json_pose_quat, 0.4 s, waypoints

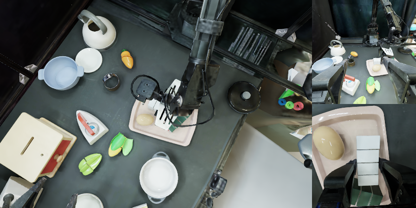R -49 -128 28, 31 0 -95, 7 -100 2, 37. L 37 178 260, 10 -99 -2, -99 -10 1, 68. Camera -101 10 698, 11 -20 -97, -87 -49 0
{"right": {"position": [-0.049, -0.128, 0.028], "rotation": [0.006, 0.987, 0.037, 0.157], "gripper": 0.037}, "left": {"position": [0.037, 0.178, 0.260], "rotation": [0.472, 0.533, -0.477, 0.516], "gripper": 0.068}}

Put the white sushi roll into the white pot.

{"right": {"position": [-0.050, -0.127, 0.030], "rotation": [0.002, 0.987, 0.036, 0.157], "gripper": 0.029}}
